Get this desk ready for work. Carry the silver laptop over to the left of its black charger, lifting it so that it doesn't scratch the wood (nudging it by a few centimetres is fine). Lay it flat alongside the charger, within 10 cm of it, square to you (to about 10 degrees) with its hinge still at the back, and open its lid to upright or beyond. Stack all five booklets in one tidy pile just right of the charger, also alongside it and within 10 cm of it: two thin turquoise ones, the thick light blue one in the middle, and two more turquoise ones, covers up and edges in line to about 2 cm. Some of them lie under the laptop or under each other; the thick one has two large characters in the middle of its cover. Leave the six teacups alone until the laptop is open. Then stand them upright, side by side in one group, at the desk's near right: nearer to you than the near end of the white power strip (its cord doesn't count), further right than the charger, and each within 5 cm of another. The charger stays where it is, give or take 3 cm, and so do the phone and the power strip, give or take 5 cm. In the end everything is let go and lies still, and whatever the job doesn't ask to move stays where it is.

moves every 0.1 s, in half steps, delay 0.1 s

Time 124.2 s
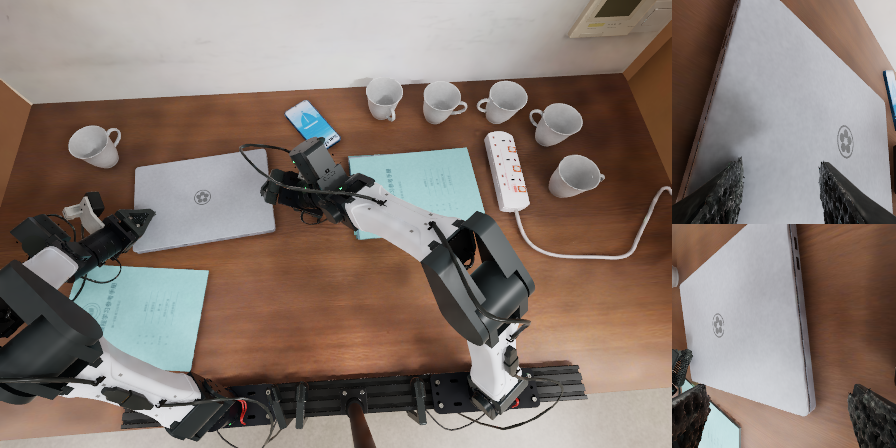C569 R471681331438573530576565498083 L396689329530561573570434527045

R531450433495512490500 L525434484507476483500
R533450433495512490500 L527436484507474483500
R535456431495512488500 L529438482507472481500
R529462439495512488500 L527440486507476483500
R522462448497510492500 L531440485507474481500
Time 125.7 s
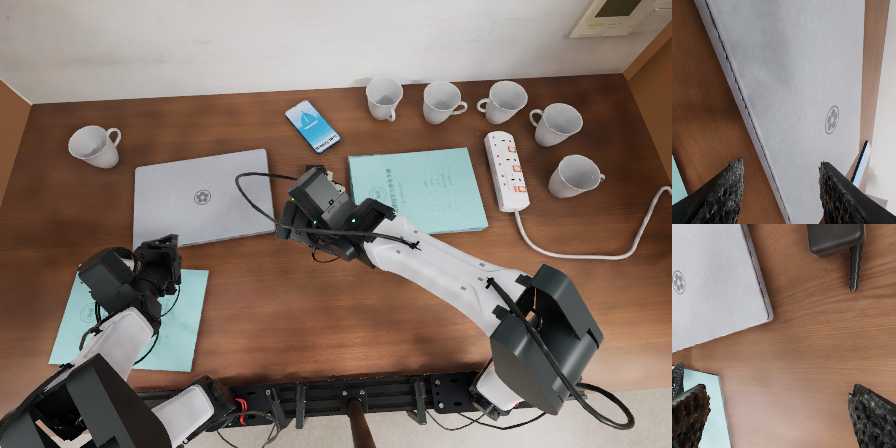C569 R482672311453584529584552485083 L417688312497569572507428569045

L527498510507468483500
L519500511507476485500
L519502511505486488500
L517500513505494492500
L517496515508500495500
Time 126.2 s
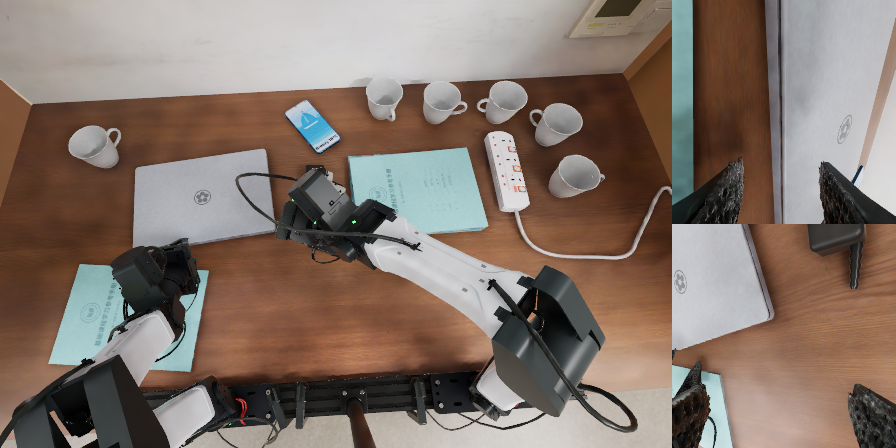C569 R482672311453584529584552484083 L419692312489570570490429570045

L517496517510504497500
L519498516508506497500
L519498516508508495500
L520496518508510497500
L521494514508510495500
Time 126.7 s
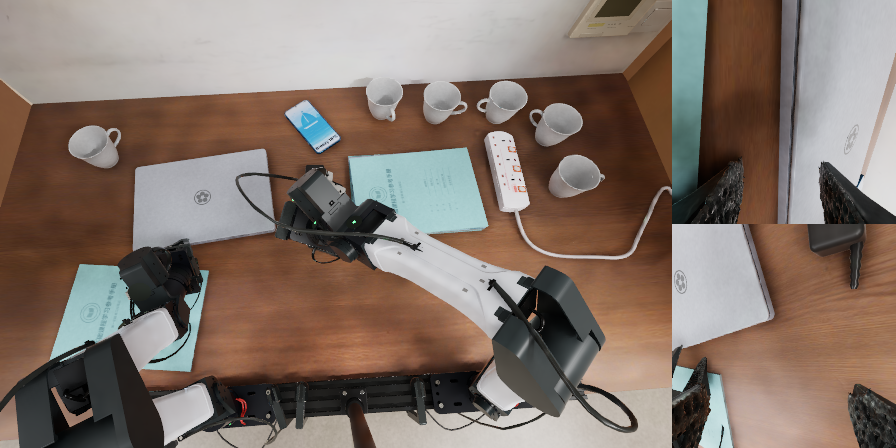C569 R482672311453584529584552484083 L418694313486569571489427568045

L523494510506510496500
L525494506504510496500
L525494506504510496500
L525494506502510496500
L525494506502510496500
L523494506504510496500
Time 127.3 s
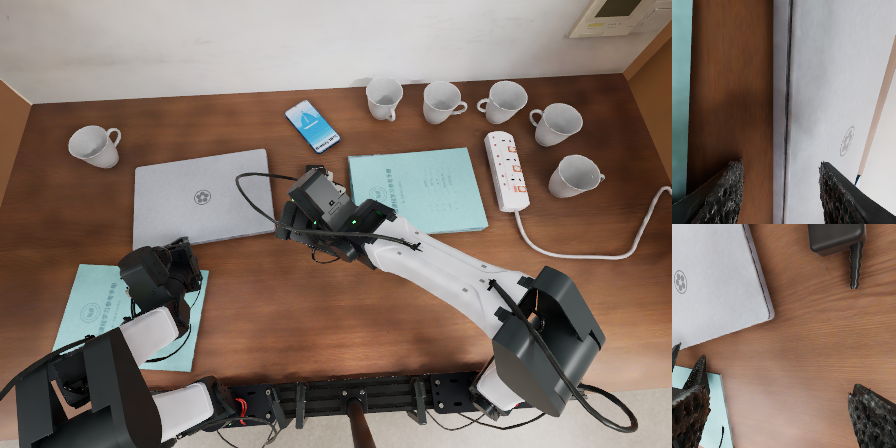C569 R482672311453584529584552484083 L418694314486568572489427567045

L518494505502508496500
L518494505502508496500
L514494505502506496500
L510494503
L508494503
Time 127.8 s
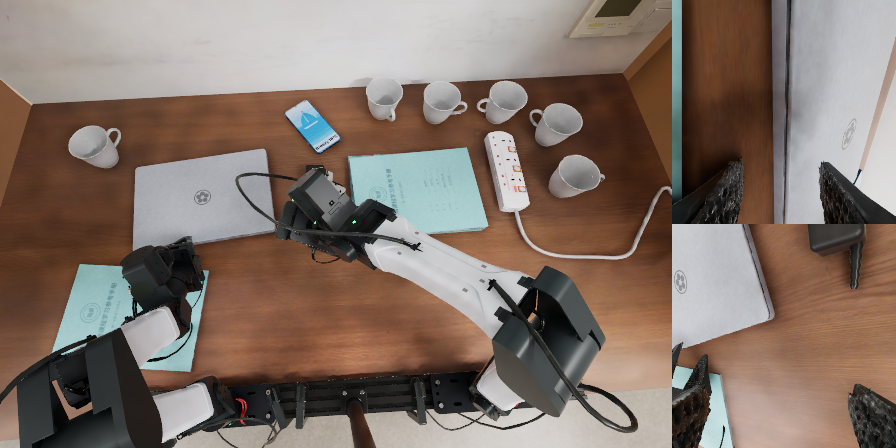C569 R482672311453584529584552484083 L420694314489568572490427568045

L506494504
L502494504
L498494502
L496494502
L496494502
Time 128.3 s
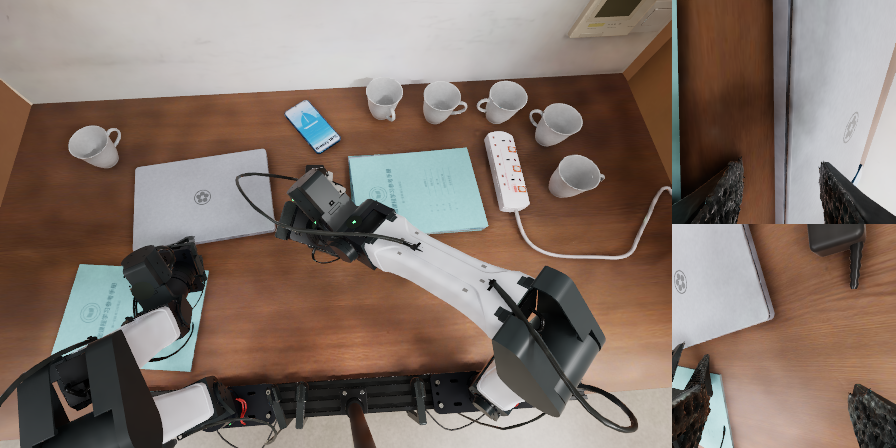C569 R482672311453584529584552484083 L421694314491569572490427568045

L496494502
L494494502
L493494515
L490494525
L487492535
L483492539
L485494535
L488496525
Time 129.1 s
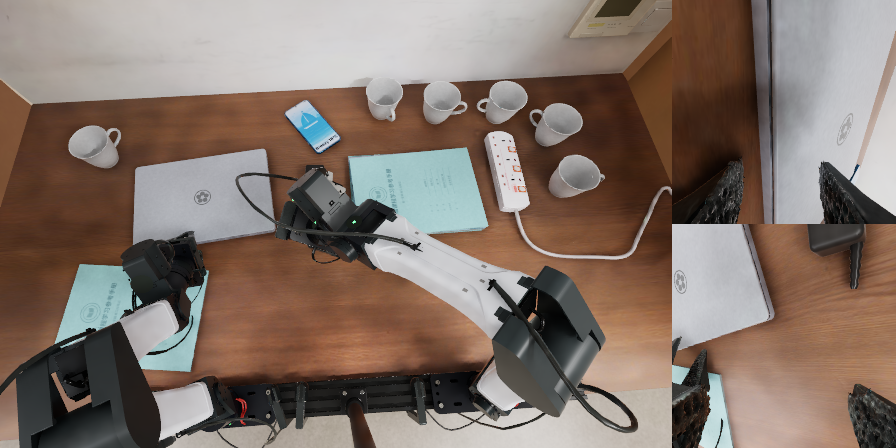C569 R482672311453584529584552484083 L421694317492568573490427568045

L488496523
L486496527
L484496529
L484496529
L486496523
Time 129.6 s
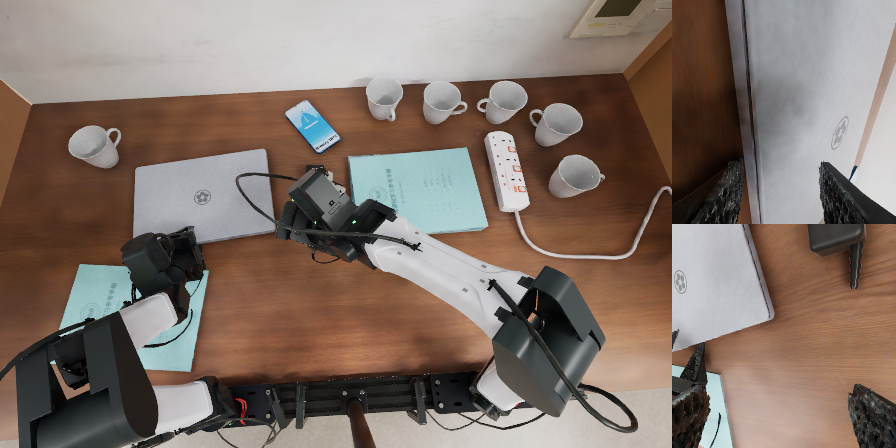C569 R482672311453584529584552484083 L420694320493569572489427568045

L488496521
L488492521
L488492521504498504500
L487492519504498504500
L487492519502498504500
L487492519502498504500
L487492519504498506500
L486480523506498505500
L486470527511498507500
L484460531515500507500
L485450535517500509500
L483440539521500510500
L481430544523500510500
L482418546527502512500
L482408548529502514500
L482394546533502513500
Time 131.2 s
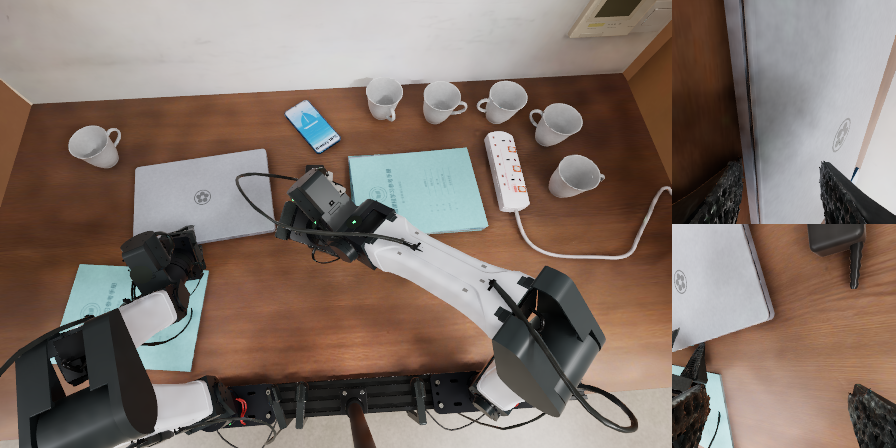C569 R482672311453584529584552484083 L420693320493569572489427568046

L483386541535502513500
L485372541539502513500
L487368537539502511500
L487362537541502511500
L489362539541502509500
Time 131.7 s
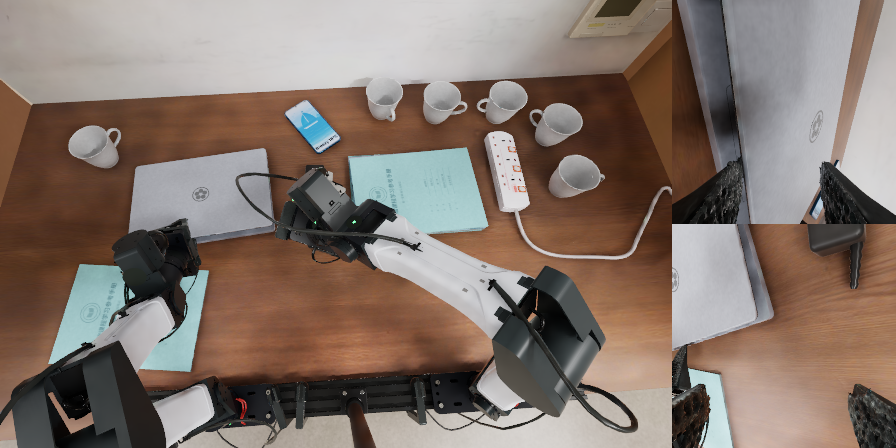C569 R482672311453584529584552484083 L420683321490562578492421561046

L491386537535502507500
L491408535529502508500
L491422533525502506500
L491426533523502506500
L489426533523502506500
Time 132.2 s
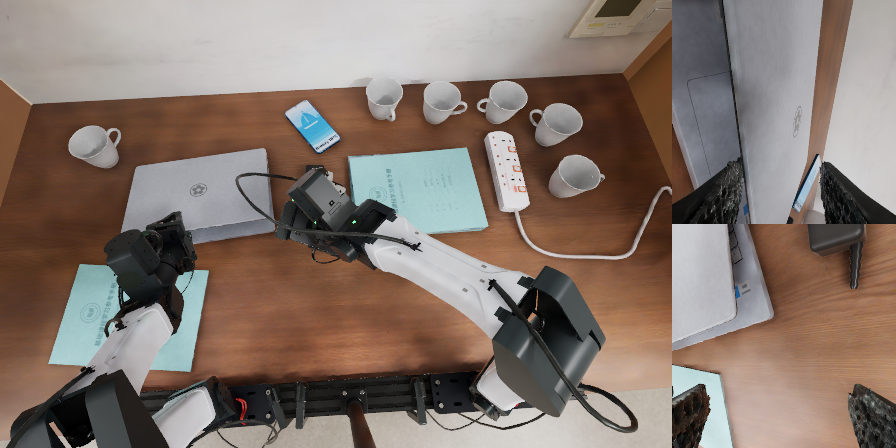C569 R482672311453584529584552484083 L420678322490557581492418557046

L489424533523502506500
L490430531523502506500
L494446525516502505500
L495466514510502503500
L495474512508502503500
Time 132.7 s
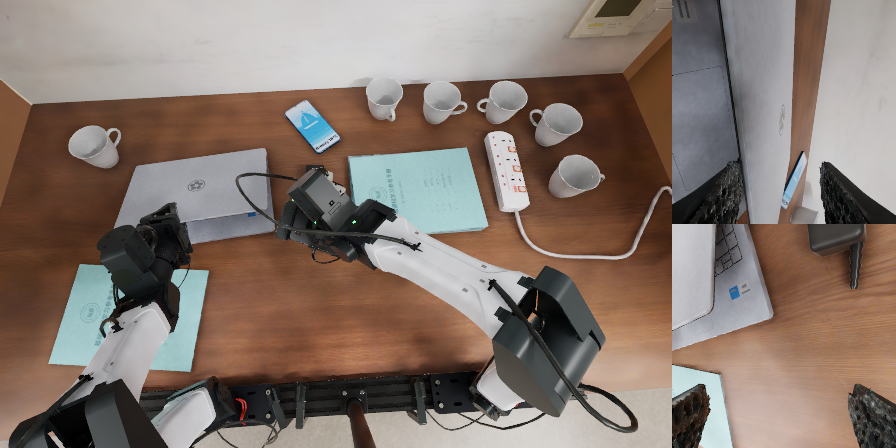C569 R482672311453584529584552484083 L419671324490552585493414551046

L497480508506500504500
L496488506
L496494502
L496496500
L498500500
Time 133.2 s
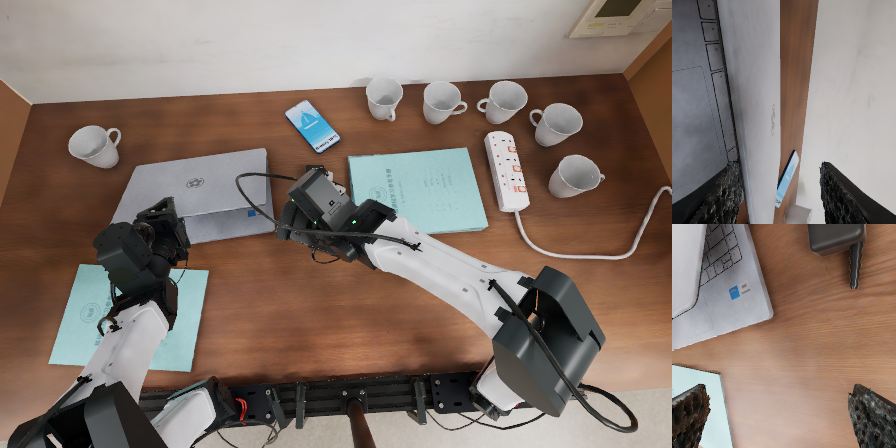C569 R482672311453584529584552484083 L419669326490549587494413549046

hold
L499482484500498500540
L500466470500496500540
L504498455502496498522
L506550451498496494505
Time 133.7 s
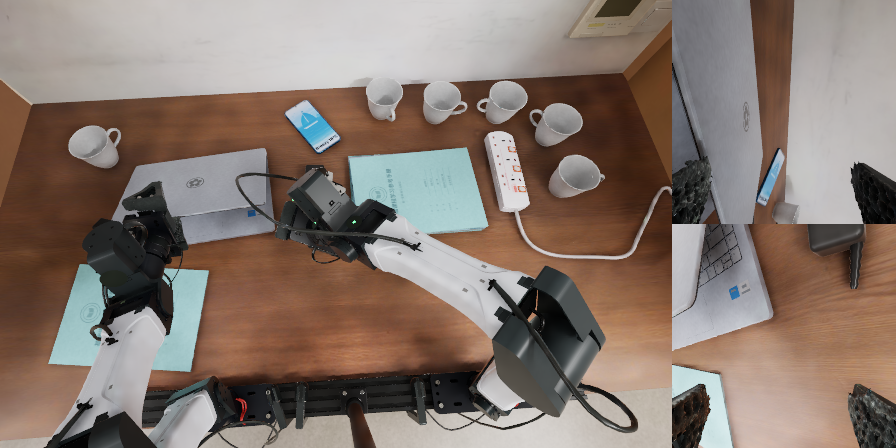C569 R482672311453584529584552484083 L419655325487537592499407538088

L510606447487498489500
L514626449475500484500
L515618457477500484500
L513610461479500486500
L513620461477500484500
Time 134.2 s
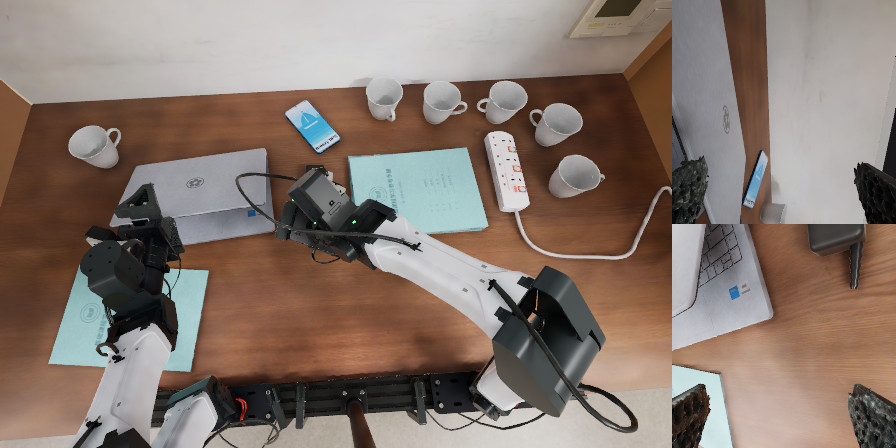C569 R482672311453584529584552484083 L418656322486529595501404529090

L513626459475498484500
L515622461475498484500
L515620459475498484500
L515618459475498484500
L515612461473500484500
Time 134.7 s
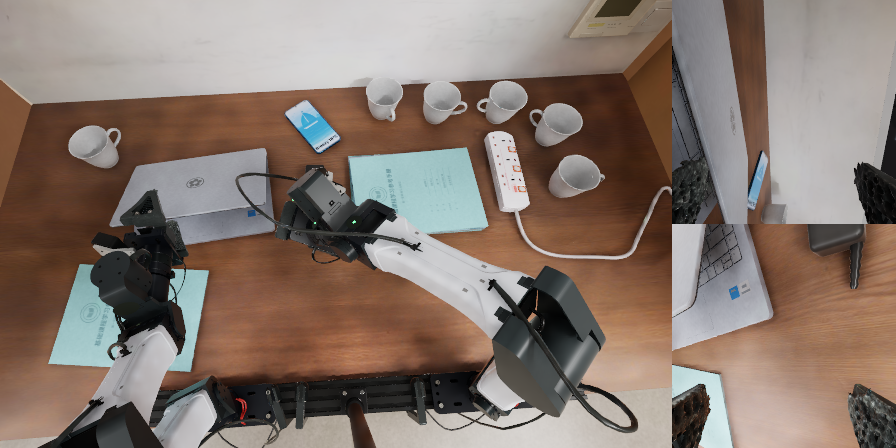C569 R482672311453584529584552484083 L419660321486526596501403526090

L513606461470500482500
L513596463473500484500
L513594465473498484500
L513596465473498484500
L513596465473498484500
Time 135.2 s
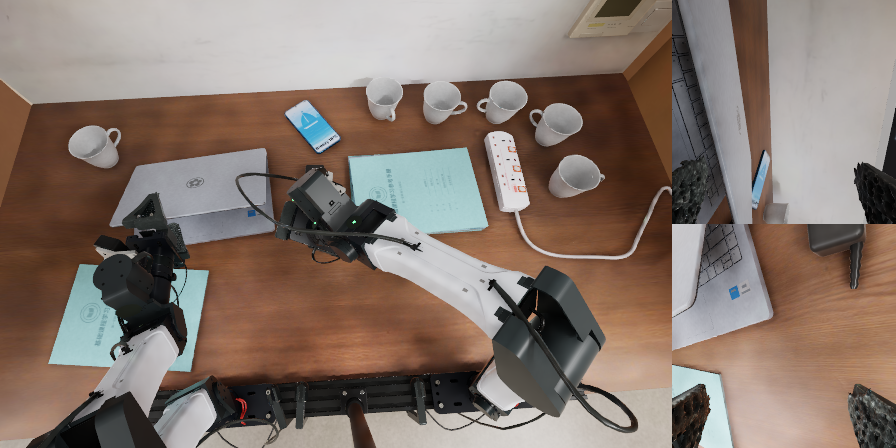C569 R482672311453584529584552484083 L419663320487528595500404528090

L512580469477498488500
L508550477485498491500
L503524488492500497500
L500512494
L500506498
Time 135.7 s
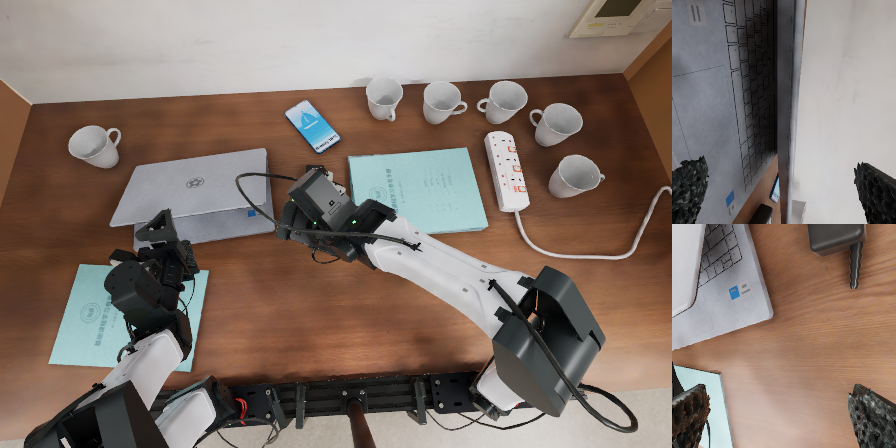C569 R482672311453584529584552484083 L420673317488538592494408538090

hold
hold
hold
hold
L496504528502500502500
L492510555
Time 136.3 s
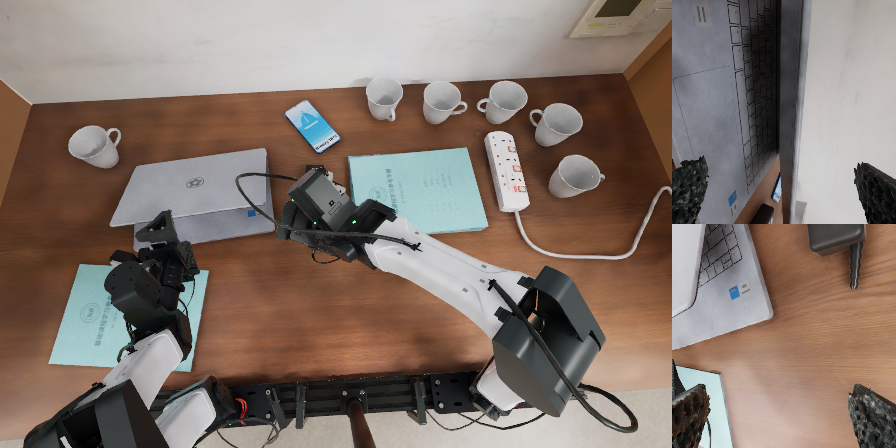C569 R482672311453584529584552484083 L420674317488539591494408538090

L486504581506500502500
L482480598512498503500
L482470578512496503500
L485438565514496503500
L487404563516496503500
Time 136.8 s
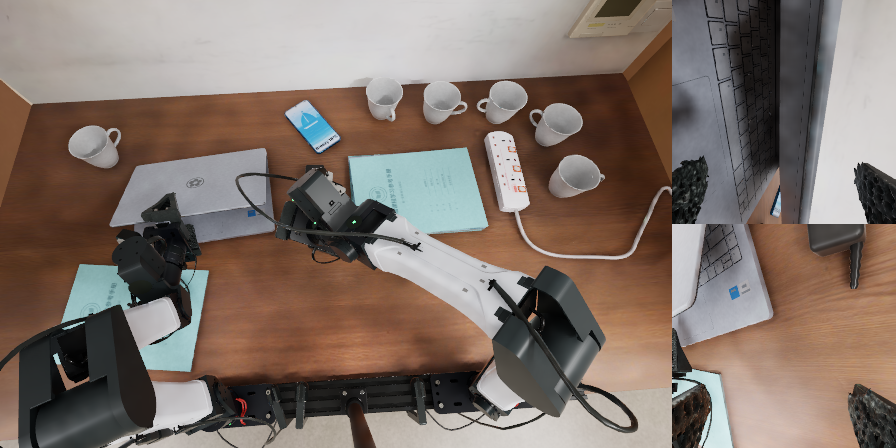C569 R482672311453584529584552484083 L418677329489539592494408538090

L486378575520496504500
L485358582525496506500
L483362590525496506500
L484370596522496504500
L485370585529496508500
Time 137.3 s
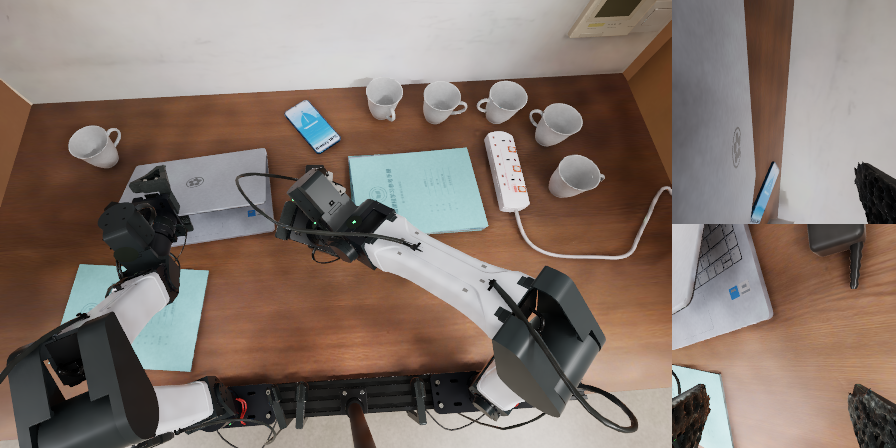C569 R482672311453584529584552484083 L416668341489542590493409541091

L487374567533498509500
L488378573533498507500
L487374593531498508500
L489378585531498508500
L492378579531498508500
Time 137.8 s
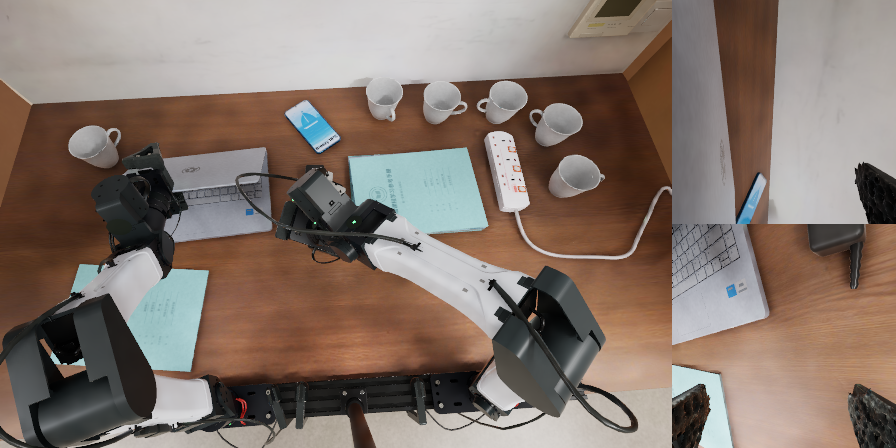C569 R482672311453584529584552484083 L413662351488538592494408538091

L493386587529500506500
L489386607527500506500
L490398605525500506500
L490418597520498504500
L491434587518496503500
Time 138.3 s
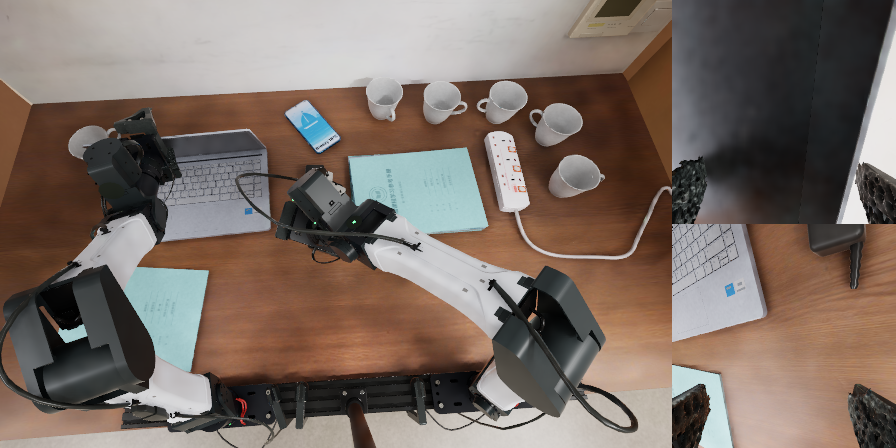C569 R482672311453584529584552484083 L411653365489533594496406532091

L490442579516496503500
L491450567514496503500
L492454553512496503500
L494458545512494503500
L493458543510494503500
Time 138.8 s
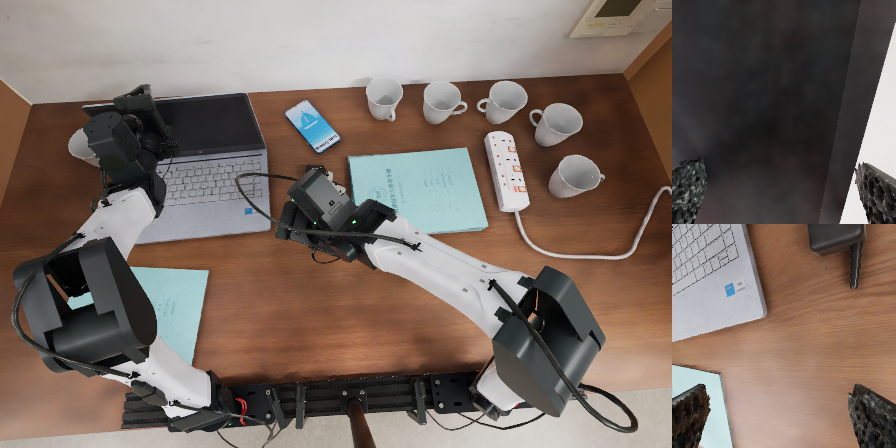C569 R482672311453584529584552484083 L410652375490531595496405530091

L493460541510494503500
L493460539510494503500
L493462537510494503500
L493462537510494503500
L495462535510494503500
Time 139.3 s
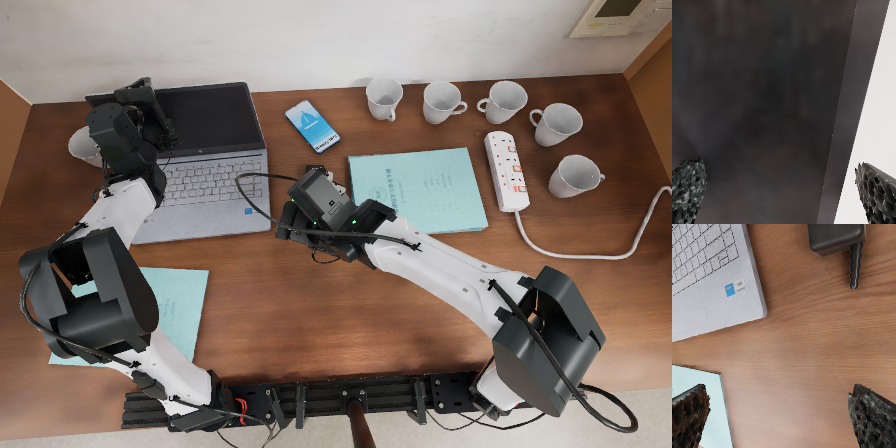C569 R482672311453584529584552484083 L410652380490531595496405530091

L494462529510494501500
L496462524510494501500
L498462520510496501500
L498462520510496503500
L497462518510496503500
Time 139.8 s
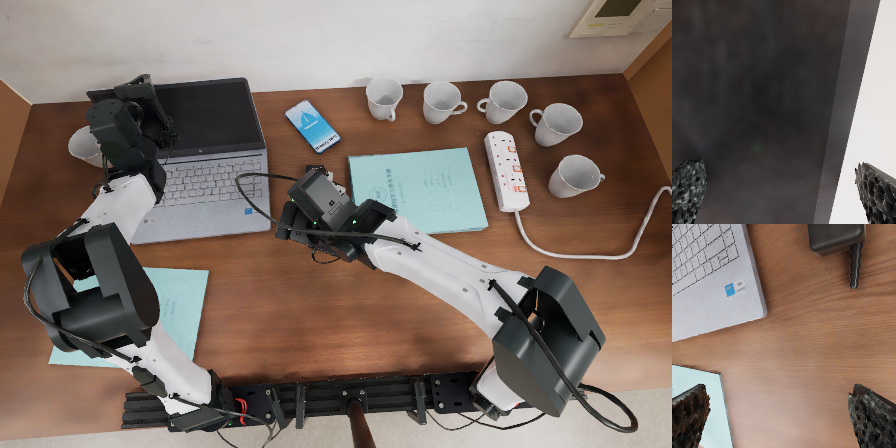C569 R482672311453584529584552484083 L409652381489530595496405530091

L497462518510496503500
L501468514508496501500
L505478510506498500500
L504490506
L504498504
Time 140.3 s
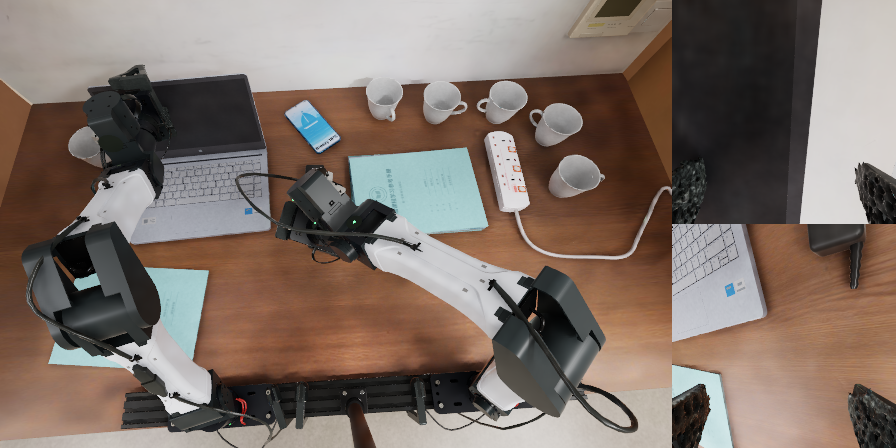C569 R482672311453584529584552484083 L408648383486527595496404526091

L504500502
L504502502
L504502502
L508504471500502500493
L509506441500502500493
L509512439
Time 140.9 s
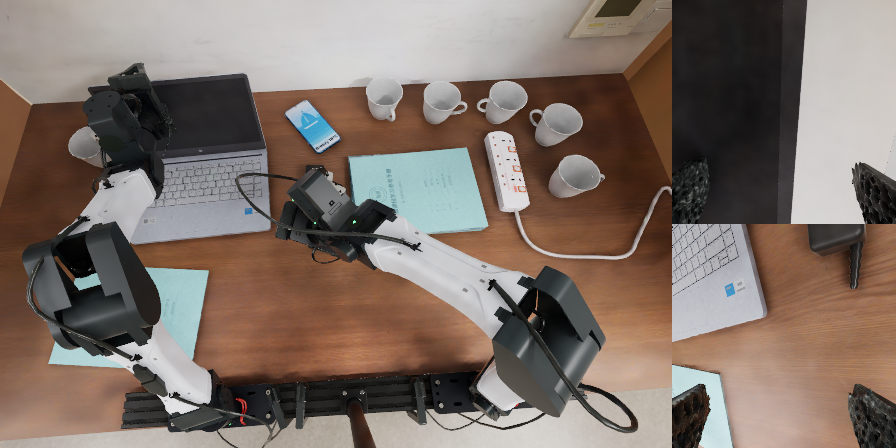C569 R482672311453584529584552484083 L409648381486525596496403525084

L506502423496504502500
R498500500 L499488412498506506500
L498492396497510508500
L490492421497506508500
R496500498 L478500424493514517500
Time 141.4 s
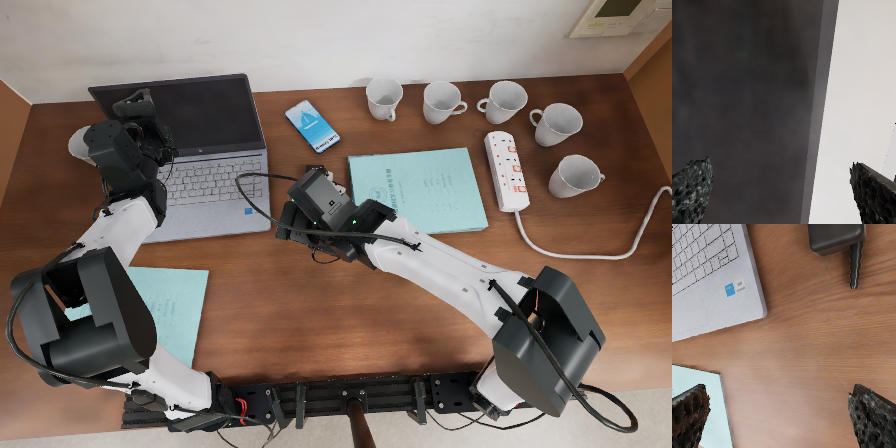C569 R482672311453584529584552484083 L410649368488527596498404527084

R494500496 L471512418488524523500
R494500496 L474514422488522523500
R494500496 L473514420486528527500
R492500499 L479516417484534529500
R494500500 L486512429488530525500
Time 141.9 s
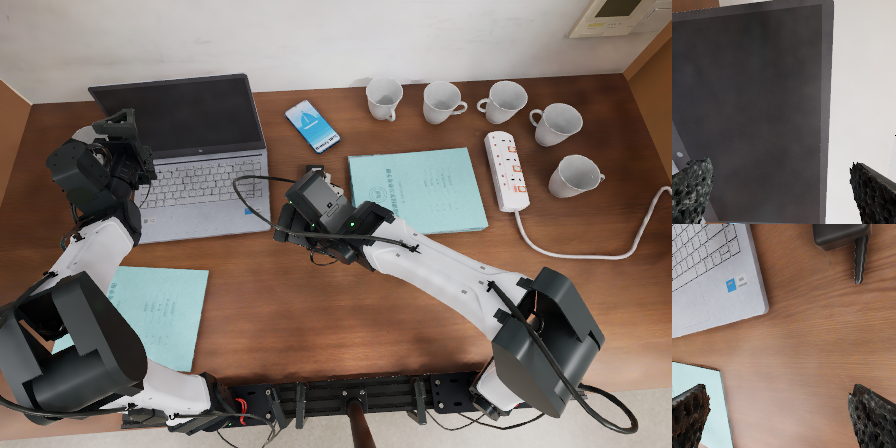C569 R481672309453584528584552486083 L403652357496534594512407534084

R494500500 L484510427490532527500
R494500500 L485514419488536529500
R494500502 L488508431492530525500
R494500502 L484498431494532529500
R492500505 L484498425492538531500
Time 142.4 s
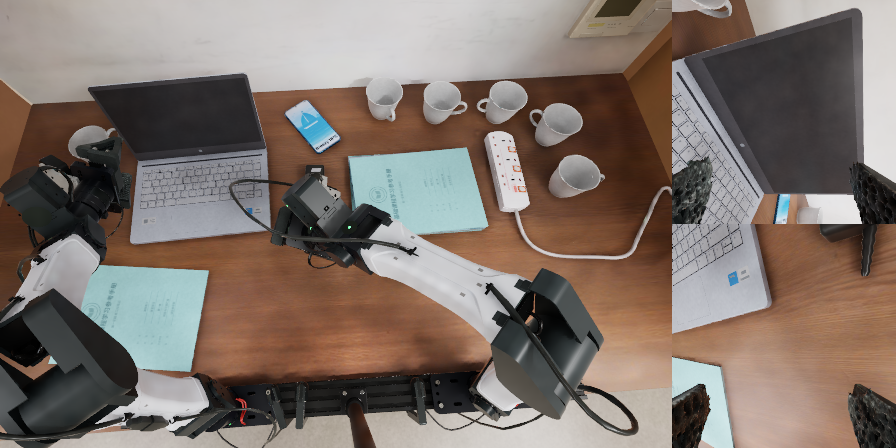C569 R480672308453584527584552486083 L397657346507543590528413540084

R494500504 L483486439498530528500
R486502503502506498500 L473474442505532536500
R480502502504506498500 L475484436499538536500
R482502503504506500500 L478484446502530530500
R472504502506508500500 L468490446505532536500
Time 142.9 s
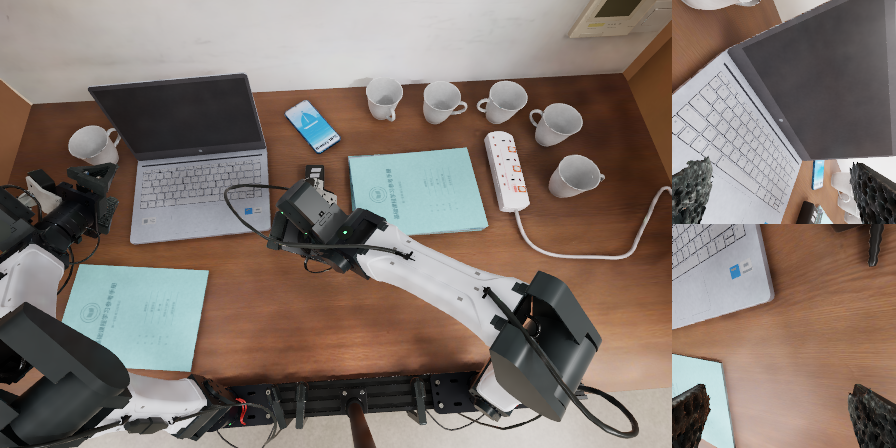C569 R478672305453584527585552487083 L390658334515551584546421540084

R462506503508510499500 L471510438497538532500
R466506503506508500500 L474514450498530526500
R456512502508510497500 L464516451501532532500
R448514502510512497500 L465518443497536532500
R454512504510510497500 L468514452500530528500
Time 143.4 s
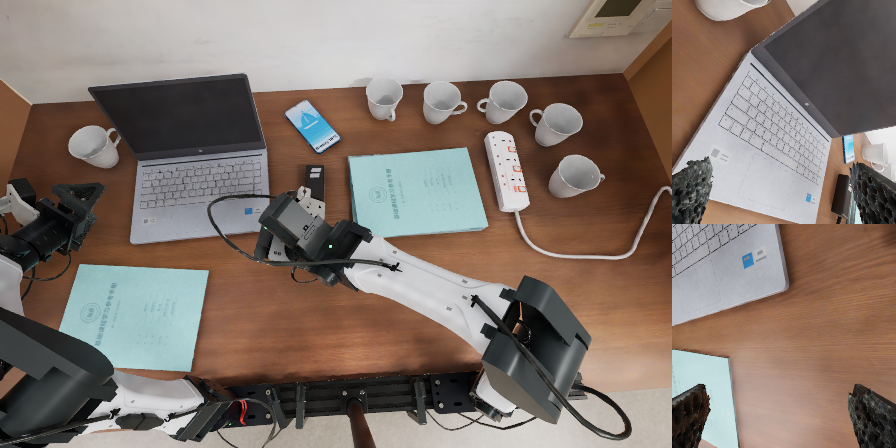C569 R470672302453583531585552489083 L385662324523560577562430536084

R454514502510512497500 L462516449501532532500
R446512502512514499500 L463520441496536530500
R454512506510512499500 L468516452498528526500
R452516500510512497500 L460522447499530532500
R446514500512514497500 L461526439493532533500
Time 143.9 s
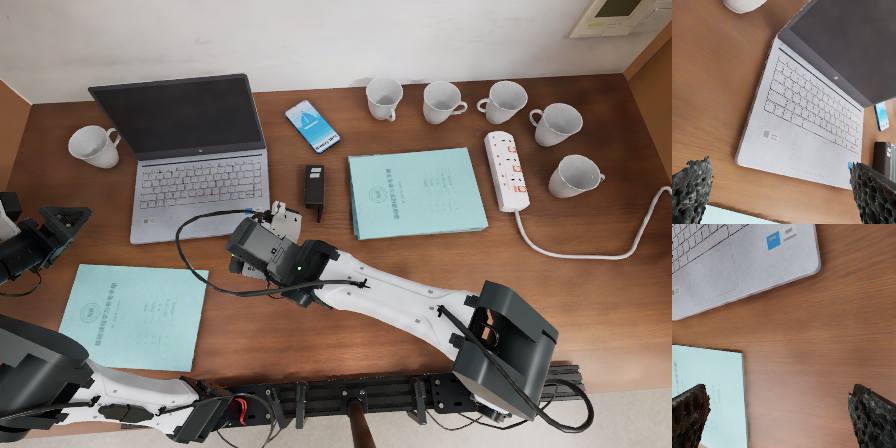C569 R461674298454581536585552491083 L377665316527567570577441527084

R454512506510512499500 L464522449496526526500
R448518498510512497500 L461530443494528529500
R438520497514514497500 L465534437490532527500
R448518502512514497500 L471528444492526523500
R447526492512512495500 L474532446492524523500
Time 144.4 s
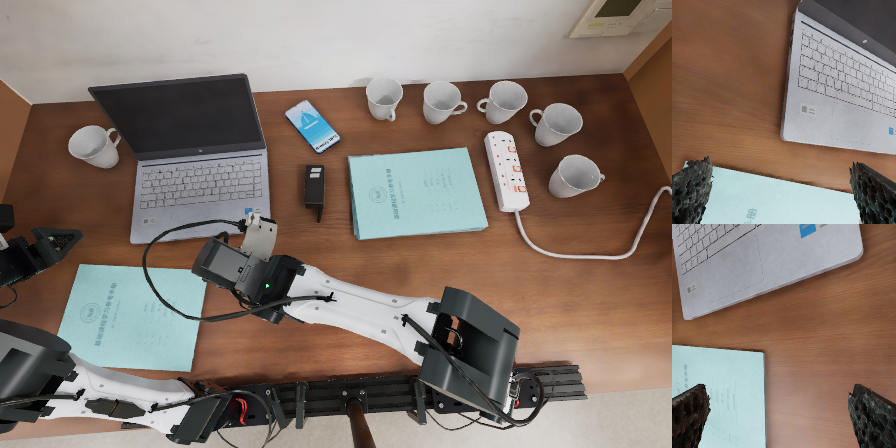C569 R449675294455579542585552494083 L369671307526575561589457516084

R439524495514514497500 L480532447492524521500
R430524498516514497500 L480534445491524519500
R431530490516514497500 L482538445491522517500
R437530493516514497500 L488536451491520513500
R448526500514514497500 L495530458493518511500
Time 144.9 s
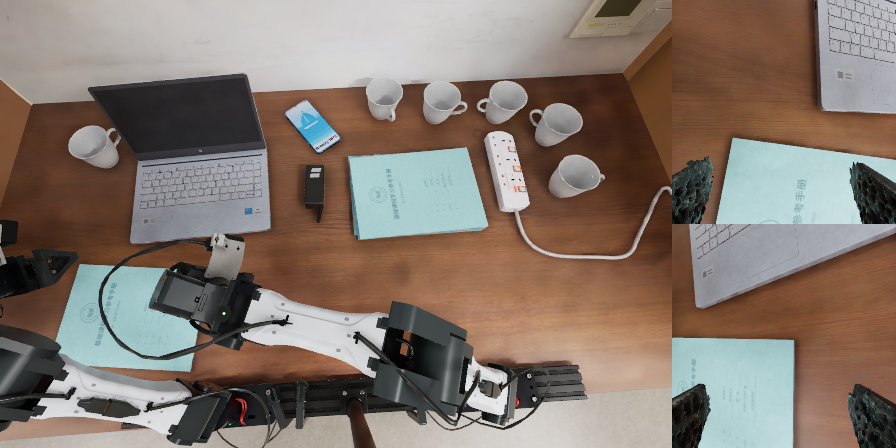C569 R435677288456576549585552496083 L364677300523581554595470505084

R456524504514514497500 L499524464495514506500
R466522507512514497500 L501518468496510504500
R473522508510512497500 L504518470496508502500
R477524508508510499500 L506518469496506498500
R481524510508510499500 L508518471496504498500
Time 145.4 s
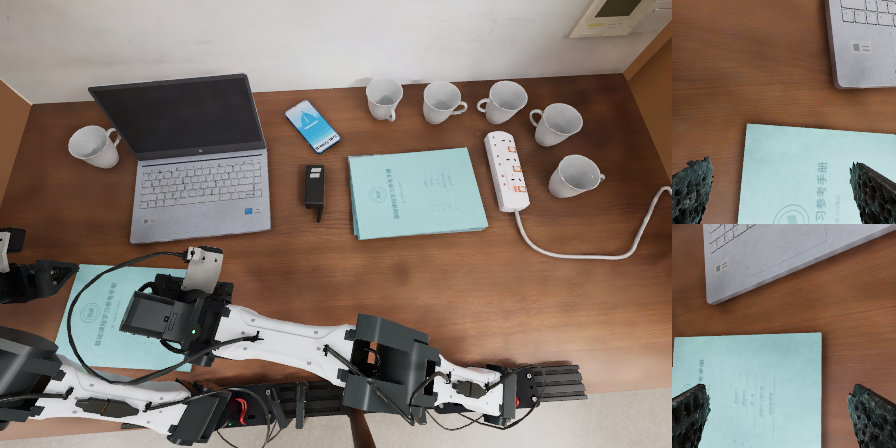C569 R427678287458573554586551497083 L363679297521584550597477498084

R483524507506510498500 L508518473496504496500
R482526505506510498500 L508518473498504496500
R482526505506508498500 L508520473498504496500
R484526505506508498500 L508518473
R491526507506508498500 L510516477498502494500
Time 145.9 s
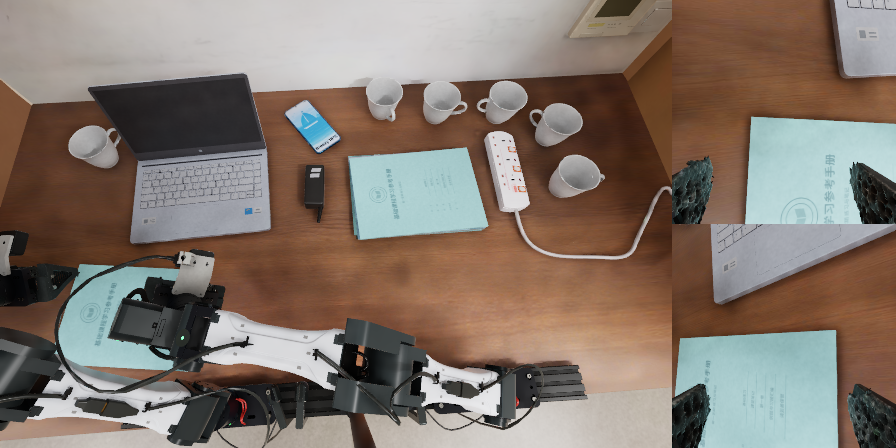C569 R424679286459572556586552497083 L362681296520586548598479496084

R495524510504508498500 L512514479499500492500
R497524510504508498500 L513514481499500492500
R499524510504508498500 L513512481499500492500
R499526510504506498500 L513512481499498492500
R499528510504506498500 L513512483499498492500
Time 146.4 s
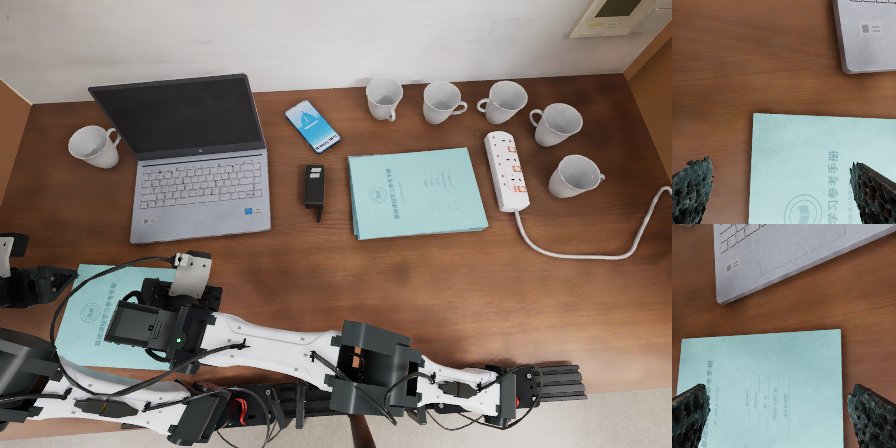C569 R423679286459572557586552496083 L362681294520586547598480496084

R499524508502506498500 L513510489499500492500
R498512506 L510502497
R498498504 L508500499
R498492502 L506500502
R498494500 L504500502
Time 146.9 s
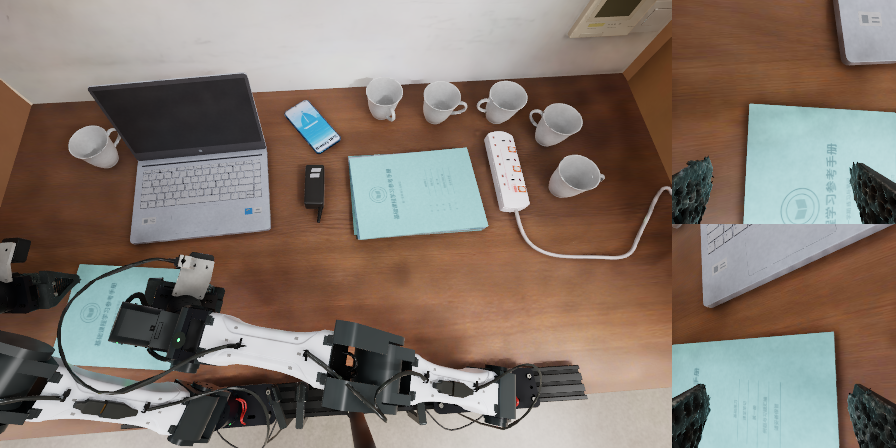C569 R423682287462572559586550494083 L363683293522586547597477496084

R498496500
hold
hold
hold
R494518498 L506522500
R490534499 L510540497
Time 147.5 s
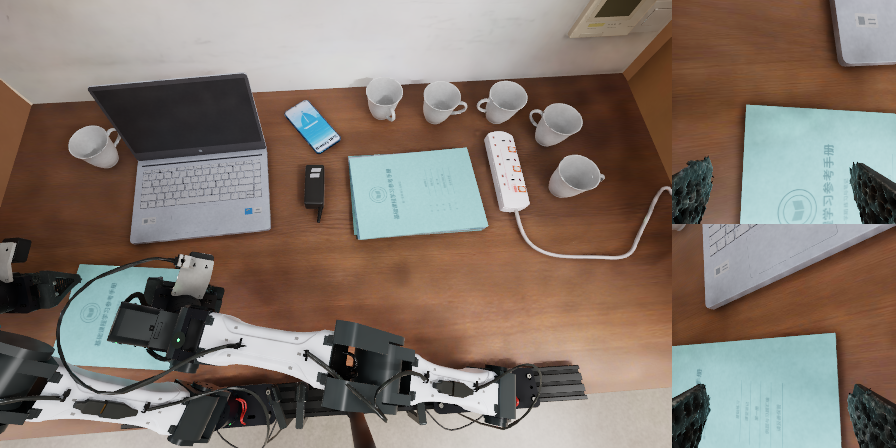C569 R423682287461571559586551494083 L364683293523585547597476496084

R492540499 L510540497
R496550498 L506534500
R496544496 L502530500
R498540496 L502528500500498502500
R500538496 L502526500
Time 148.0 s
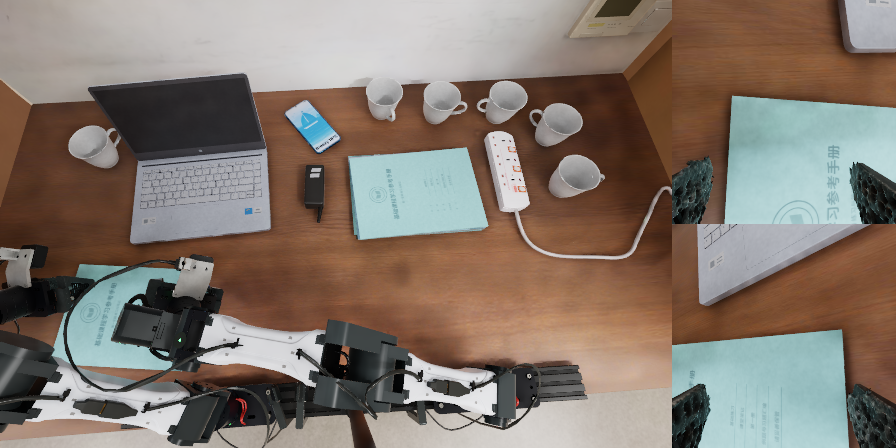C569 R421688287461571559585552495083 L366691292524585547597475496084

R502534496 L500520500
R504536496 L498518502
R506538498500498494500 L496518502
R508544497500498494500 L496520502
R512544495499498492500 L498518502
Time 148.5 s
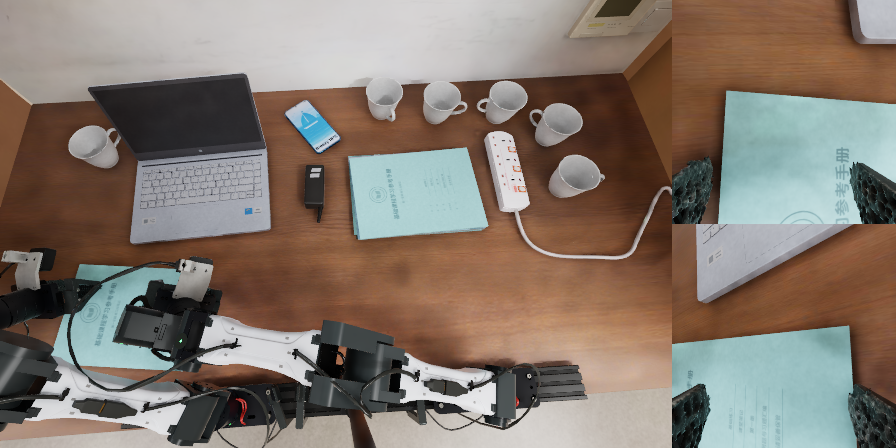C569 R419689287459569559584554495083 L367695292523585547597476496084

R516544495499498490500 L496512502
R518544495499498488500 L496506502
R516540495499498488500 L494502502
R516538495499498488500 L494502502
R516536495499498490500 L494502502
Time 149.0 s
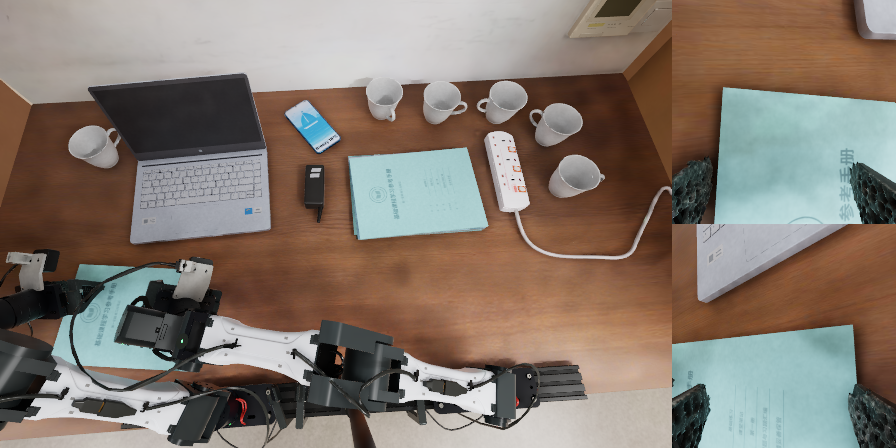C569 R419691287459569559584554495083 L367696292524585547597475496084

R516534497499498490500 L494502502
R514530497499498490500 L496502502
R508518497
R506510498
R504504500
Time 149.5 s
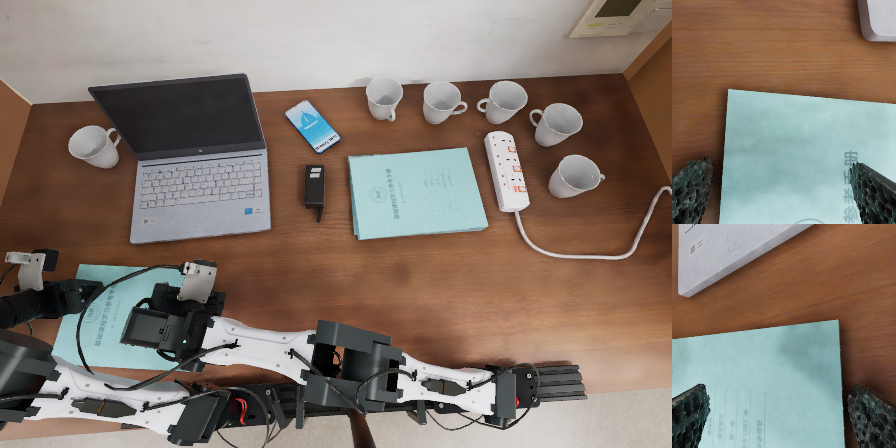C569 R420694287461571559586551495083 L366696292523585548597476497084

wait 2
R502504500
R502506500
R502506500
R502506500
R502506500
R502506500
R502506500
R502506500
R502506500
R502506500
R502506500
R502506500
R502506500
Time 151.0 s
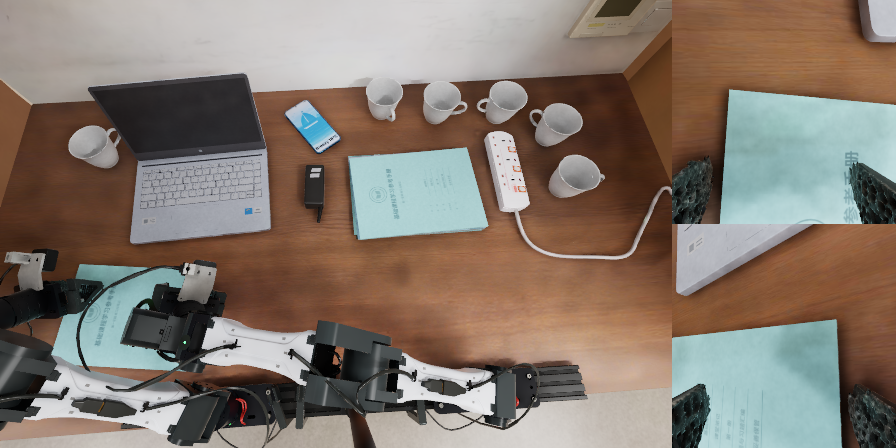C569 R420695287461571559586551496083 L366696292523585548597476497084

R494504500 L508502497
R486502501 L516502497
R476496498496500504500 L528502496500500498500
R465490493497498508500 L538504495497500492500
R461482487495496512500 L548504494497500486500
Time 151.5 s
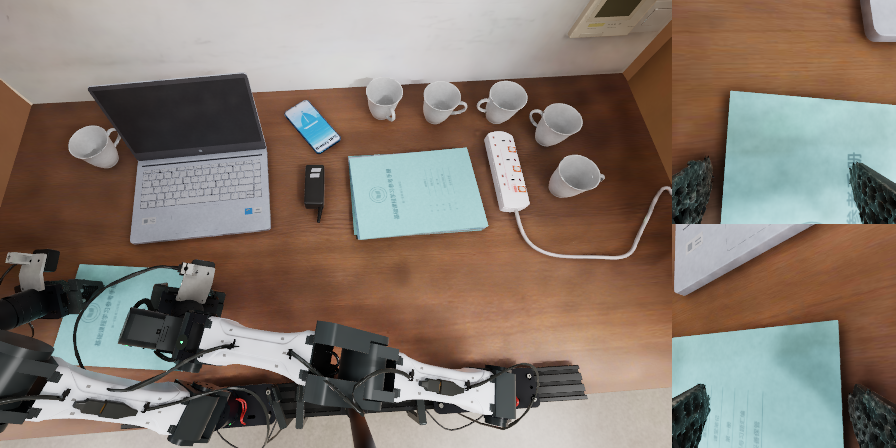C569 R419695287462571559587550496083 L366696292520585549598479497084

R459478483493496517500 L550506498497500484500
R456474479493494519500 L550508498497502482500
R456474479493494519500 L548508498497502482500
R454470478492494521500 L554508500496502480500
R450466476492494523500 L558510499496502478500
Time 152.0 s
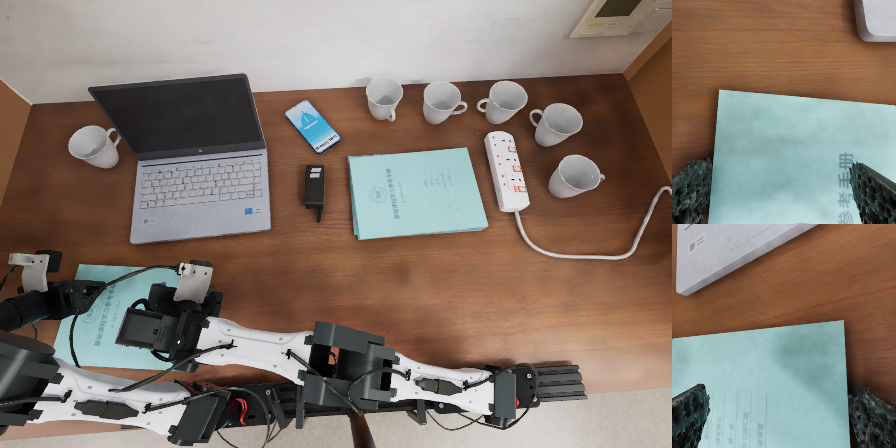C569 R419695287463571560587549496083 L368696292521584550598478497084

R446464472490492525500 L564510499496502476500
R441460471490492525500 L568510501496502474500
R437458469490492527500 L570510502496502474500
R439458469490492529500 L568510503496502474500
R439458469490492529500 L568510503496502474500
